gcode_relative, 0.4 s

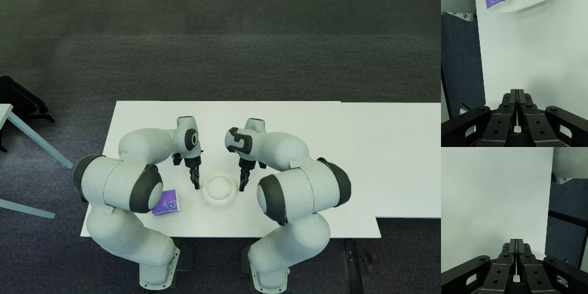R 275 -124 108, -66 14 -74, -74 1 67, 1. L 280 87 108, -66 -13 -74, 74 0 -67, 1. Camera -88 -39 1172, 48 2 -88, 3 -100 0

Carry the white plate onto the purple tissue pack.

T1 G91 G1 X-5.6 Y36.9 Z6.0 A4.2 B0.1 C-1.6 S0.0
T2 G91 G1 X-12.2 Y40.0 Z5.9 A-3.8 B0.1 C5.2 S0.0
